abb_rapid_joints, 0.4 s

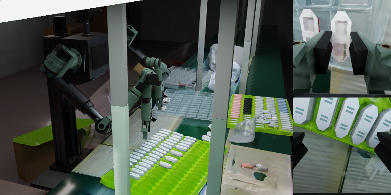R joints 143 -80 -98 -93 36 138 29, 419 -254 84, 0 0 -100, 17 -98 0, 73. L joints 37 85 -34 -107 -58 128 -99, 334 249 42, -2 24 -97, 7 -97 -25, 20. Camera 938 -1677 846, -32 88 -34, 94 34 0
T_ROB_R: MoveAbsJ [143.2,-79.8,-97.7,-93.0,35.8,138.0,29.3], vmax, fine, tool0;
T_ROB_R: g_MoveTo 73.3;
T_ROB_L: MoveAbsJ [37.2,84.8,-34.3,-107.4,-58.0,127.8,-98.8], vmax, fine, tool0;
T_ROB_L: g_MoveTo 20.3;

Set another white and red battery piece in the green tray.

T_ROB_R: MoveAbsJ [143.4,-79.9,-97.9,-92.7,35.8,137.8,29.1], vmax, fine, tool0;
T_ROB_R: g_MoveTo 75.4;
T_ROB_L: MoveAbsJ [36.7,85.0,-34.9,-107.7,-58.7,128.5,-99.1], vmax, fine, tool0;
T_ROB_L: g_MoveTo 15.1;
